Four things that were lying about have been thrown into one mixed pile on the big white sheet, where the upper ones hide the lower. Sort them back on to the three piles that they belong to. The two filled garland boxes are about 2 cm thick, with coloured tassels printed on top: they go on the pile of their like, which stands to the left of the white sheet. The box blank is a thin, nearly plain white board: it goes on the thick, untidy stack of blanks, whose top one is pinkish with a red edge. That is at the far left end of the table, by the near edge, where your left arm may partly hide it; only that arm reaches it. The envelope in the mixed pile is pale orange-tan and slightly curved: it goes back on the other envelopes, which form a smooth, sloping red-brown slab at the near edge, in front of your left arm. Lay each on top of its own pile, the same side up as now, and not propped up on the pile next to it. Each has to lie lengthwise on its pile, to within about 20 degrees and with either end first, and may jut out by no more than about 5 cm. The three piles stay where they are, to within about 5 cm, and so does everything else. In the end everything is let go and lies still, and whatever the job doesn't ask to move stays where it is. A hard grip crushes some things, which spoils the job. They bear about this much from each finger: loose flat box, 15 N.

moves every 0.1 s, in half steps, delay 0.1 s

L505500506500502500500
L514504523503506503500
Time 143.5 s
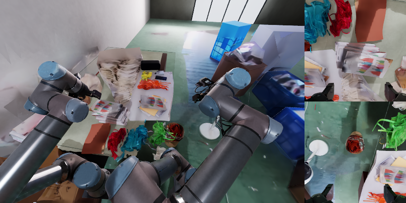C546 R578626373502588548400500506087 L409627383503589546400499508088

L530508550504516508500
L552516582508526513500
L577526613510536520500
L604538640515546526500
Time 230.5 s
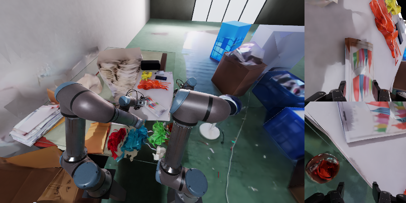C546 R563703456480593532451463579052 L488707441543571556552430549049

L655588415495516482500
L635578419497514484500
L603560434496512486500
L566540456499508491500
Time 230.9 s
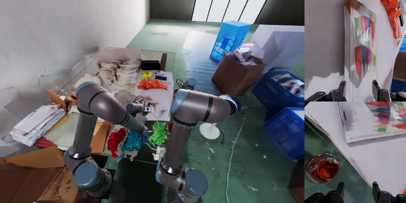C546 R563703456480593532451463579052 L504716432551568553550427547049

L538524474497504495500
L519514487
L508508494
L503506497
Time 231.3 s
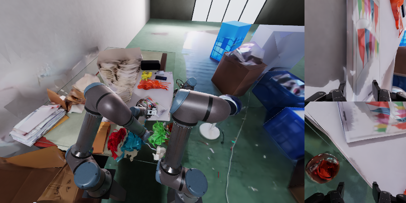C546 R563703456480593532451463579052 L510719428554567551549426546049

L503504499
hold
hold
hold
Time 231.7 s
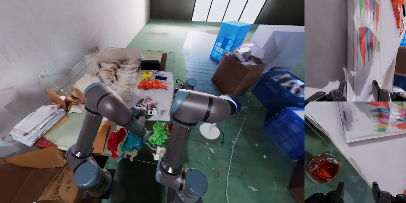C546 R563703456480593532451463579052 L510720428554567551549426547049

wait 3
R491506501496496499500
R480512504490494499500
R471520505486492498500
R464526507482490496500
R462528509482490496500
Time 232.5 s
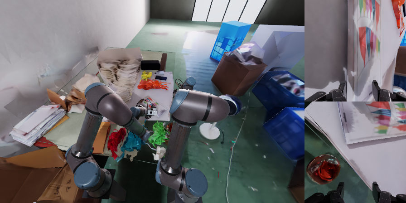C546 R561704456480594528449465579052 L511720428554567551549426547049

R466524508484490497500
R466524508484490497500
R466526508484490497500
R464526507482490496500
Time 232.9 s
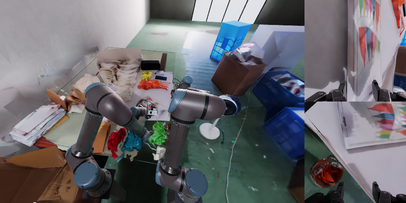C546 R557707457480596521446471579052 L511720428554567551549426547049

R462528509482488496500
R460528508483488495500
R464526507485490495500
R464526507485490495500
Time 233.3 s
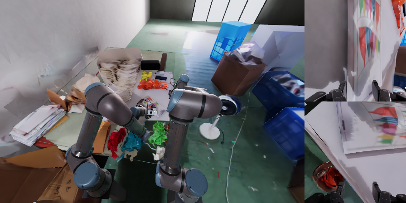C546 R552710458481597513442478578052 L511720428554567551549426547049

R464526507482490496500
R462526507482490496500
R462528509482488496500
R460528508482488496500
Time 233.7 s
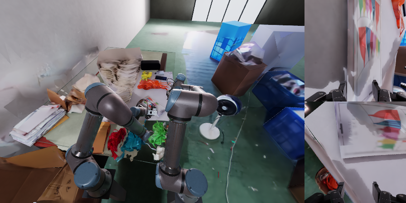C546 R548713459482598506438484577052 L511720428554567551549426547049

R467526506484490497500
R467526506484490497500 L501502503
R467526506484490497500 L503506505
R466526508484490497500 L503508505
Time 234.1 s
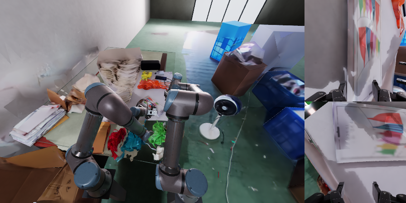C546 R544716460483599498435490575052 L511720428554567551549426547049

R466524508485490495500 L505510506
R467522506485490495500 L505512506
R469522505487492496500 L505510506
R473520506486492498500 L505510506
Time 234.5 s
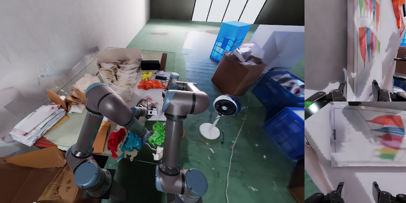C546 R539719461485599491431497572052 L511720429554567551548426546049

R480516504490494499500 L505508504
R485516501492496499500 L503508503
R488518498 L503508503
R491518495 L504508501
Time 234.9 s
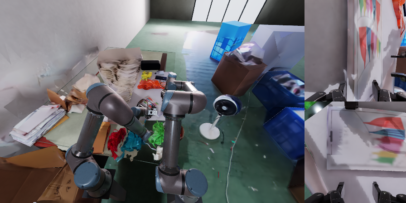C546 R537721461486598486429500571052 L511721429554567551548426546049

R491518495 L504506501
R494518494 L504506501
R494518494 L504506501
R494518494 L504506501
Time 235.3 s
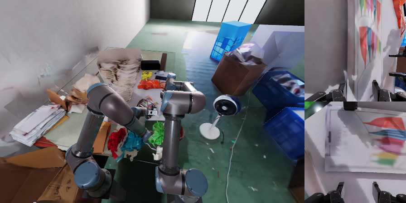C546 R536723461486598486429500571052 L511721429554567551548426546049

R495516494 L504506501
R495516494 L502504501
R495514494
R495514494 L502502501
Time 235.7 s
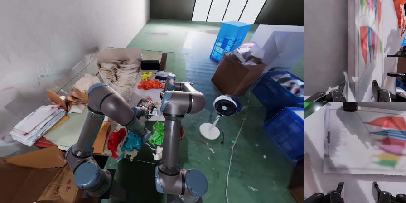C546 R536724460486598486429500571052 L512722430554567551549426547049

R495512494
R497512497
R497510497
R497510497
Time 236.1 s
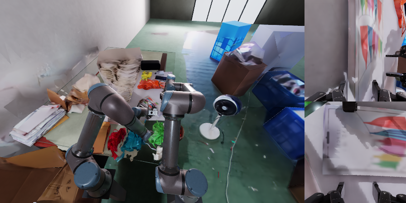C546 R535725460486598486429500571052 L512723430554567551549426547049

R497512497
R497512497 L500500500
R497512497 L500502500
R497512497
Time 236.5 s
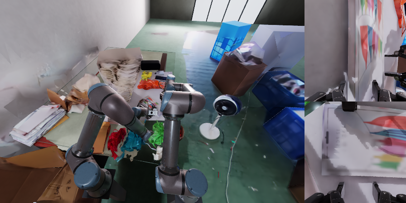C546 R535726460486598486429500571052 L512723430554567551549426547049

R497512495 L502502501
R497510497
R499508497
R499506497
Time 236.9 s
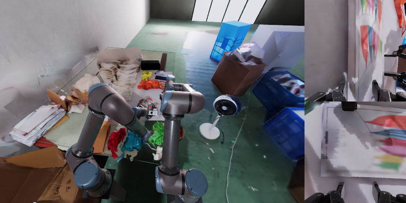C546 R535727459486598486429500571052 L512723430554567551549426546049

R499506497
R499504497
R499504497
hold
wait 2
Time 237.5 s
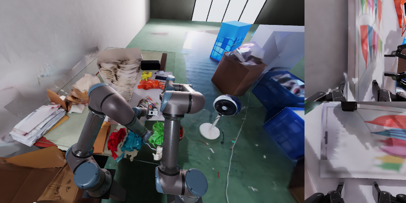C546 R535728459486598486429500571052 L512723430554567551549426546049

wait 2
L501500503
L503500505
L506500506
L506500506
L506502506
L505502506
L505502506
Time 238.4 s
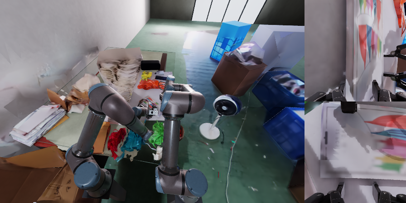C546 R535728459486598486429501571052 L513723431554567551549426546049

L503498505
L503494503
L501488503
L501482503
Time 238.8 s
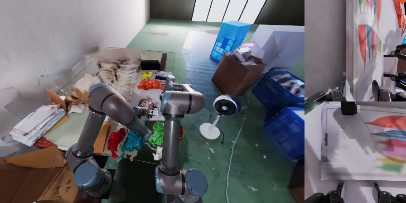C546 R535728459486598486429501571052 L514723431554567551549426547049

L501482503
L501486503
L501490503
L501494503
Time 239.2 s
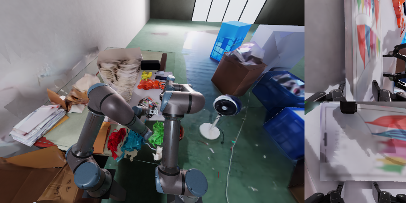C546 R535728459486598486429501571052 L514721431554567551549426547049

L500496500
hold
hold
hold
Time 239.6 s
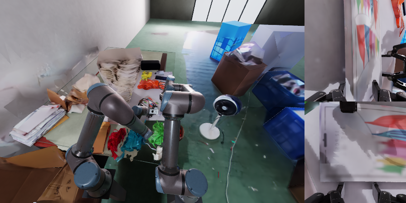C546 R535728459486598486429501571052 L514720431554567551549426547049

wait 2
L503492503506498494500
L506484508512496489500
L511476512512496487500
L517474514512496487500
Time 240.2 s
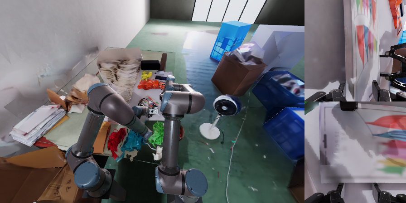C546 R535728459486598486429501571052 L514719432555564553546423545049

L521474519510498488500
L528476524509500490500
L524482522506500494500
L526484523506500495489
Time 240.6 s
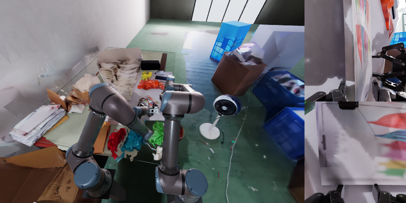C546 R535728459486598486429500571052 L516716434557560556542420542049

L526484523506500495489
R499502497 L523476520506500494469
R497504497 L519468519509500492468
R492506491 L512468510509500492460
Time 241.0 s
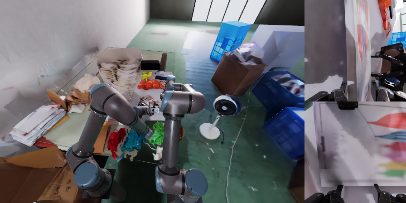C546 R537727461487598488430500571052 L518715436558558557542419541042

R500500500500500500500 L500500500500500500461
R500500500 L500500500500500500474
R498500499 L499506497497500501481
R497500501 L490504491497500501482
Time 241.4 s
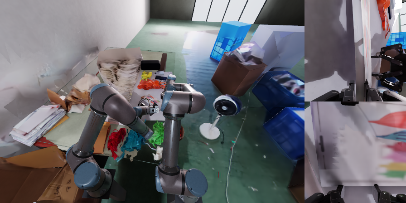C546 R537727462487598488430500571052 L517715435558558557541418540018

R499500502 L492504491497500501482
L494502494
L495500496
L496500499500500500484
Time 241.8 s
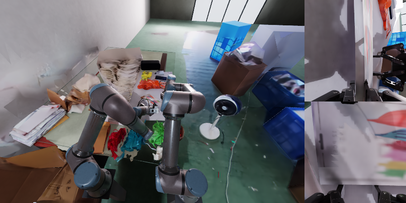C546 R537727462487598488430500571052 L516715434558558557541419541016

L498500499500500500484
L500500500500500500485
hold
hold
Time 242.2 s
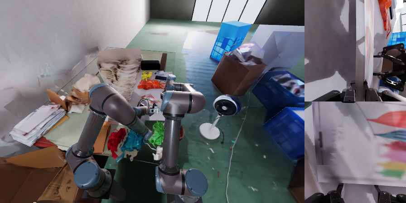C546 R537727462487598488430500571052 L516715434558558557541419541015

hold
hold
L500500500500500500487
L500500500500500500487
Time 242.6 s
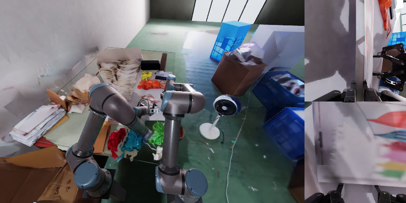C546 R537727462487598488430500571052 L516715434558558557541419541013

L503494505502500501514
R500502500 L505488510503500499514
L506484513503500499514
L506480513503500499514
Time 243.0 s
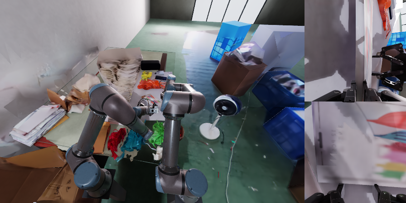C546 R537727462487598488430500571052 L516714435558558557541418541018

L505480512503500497509
L505478510
R501504498 L504480508
L506480508
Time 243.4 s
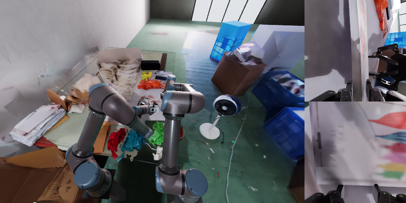C546 R537727462487598488430500571052 L517712436559557558541418540027

L505482506503500499500
L505484506
L505486506
L505486506503500499500
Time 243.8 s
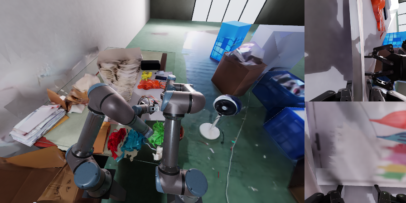C546 R537727462487598488430500571052 L518710437559556558540417539027

L505488506
L505490506
R497500497 L503494503
R495500496 L503500503
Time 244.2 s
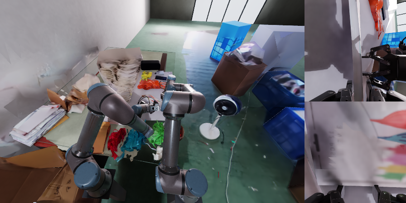C546 R538727462487598488430500571052 L518708437560555559540417538027

R494500494 L503504503
R494500494 L503506503
R492500493 L503508503
R492498493 L503510503
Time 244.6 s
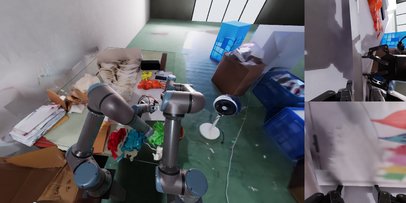C546 R538728462487598488430500571052 L519708437560555559539416538027

R490498491 L503512505
R488498490 L503512505
R487496489 L503514505
R485496487 L503516505
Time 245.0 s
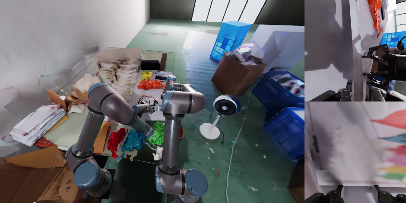C546 R538728462487599488430500571053 L519708437560554559539416538027

R483496486 L503518505
R484496484 L504516508
R484496484 L504514508
R486494485 L506514508
